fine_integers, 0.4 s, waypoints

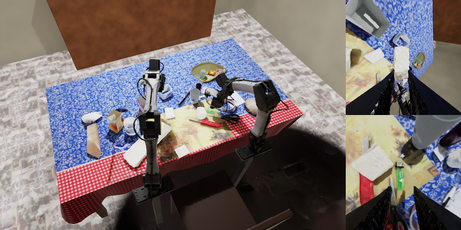R 351 -221 70, 24 29 -93, 76 -65 -1, 45. L 482 76 243, 45 -36 -82, 68 -46 57, 28. Camera -420 383 1233, 55 -23 -80, -39 -92 0
35056,-22100,7028,-26652,-12153,-5130,4529,48208,7638,24297,22768,11809,3278,2826

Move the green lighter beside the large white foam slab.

34550,-21355,6498,-26324,-12195,-4889,4450,50237,11813,23837,19913,16060,650,2434
